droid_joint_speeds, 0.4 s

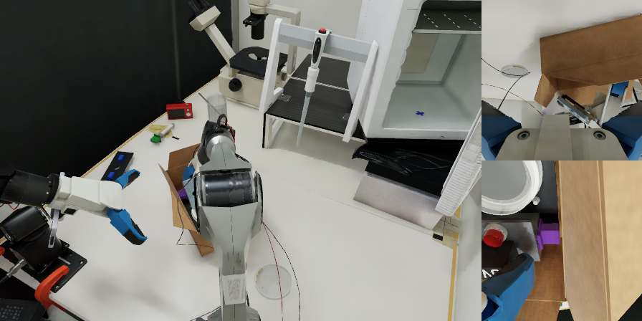R joints 34 104 -74 19 44 -74, 354 35 77, 24 38 -89, -83 56 2, 53. L joints -106 60 -41 46 64 -114, 133 19 190, 56 -49 -67, 72 68 11, 0. Camera -208 -416 820, 63 35 -69, 48 -88 -1

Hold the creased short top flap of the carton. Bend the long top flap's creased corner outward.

[0.01, -0.07, -0.16, -0.06, 0.22, 0.09, 0.63, 0.00, 0.00, 0.00, 0.00, 0.00, 0.00, 1.00]
